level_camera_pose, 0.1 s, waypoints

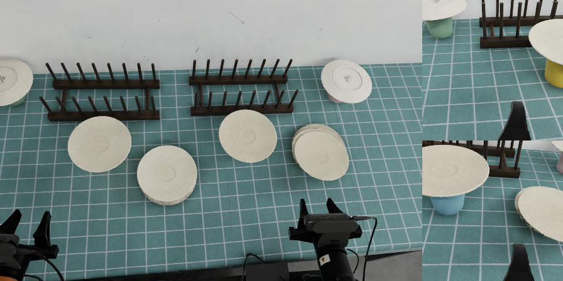R 297 743 200, 2 41 91, 99 -11 3, 53. L -303 745 161, 4 35 94, 100 -1 -4, 53. Camera 910, 8 90 42, 100 -9 0
R574686300502541591599489503053 L424686290504535594600499496053

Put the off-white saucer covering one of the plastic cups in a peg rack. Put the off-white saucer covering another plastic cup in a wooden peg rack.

R573686303499545589599510496032 L427686293509536593596521483032
